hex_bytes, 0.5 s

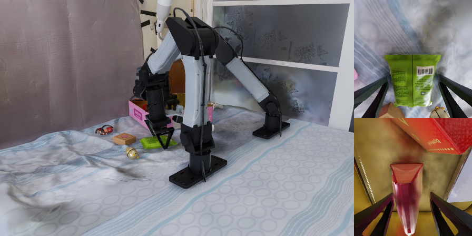R -53 414 1200, 6 100 -1, 80 -4 59, 70. L -59 429 985, 10 99 2, 35 -2 -93, 98. Camera 455, 0 33 94, 100 0 0

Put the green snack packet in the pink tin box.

7E78F156281C8207FD4907B98188347F7803803000
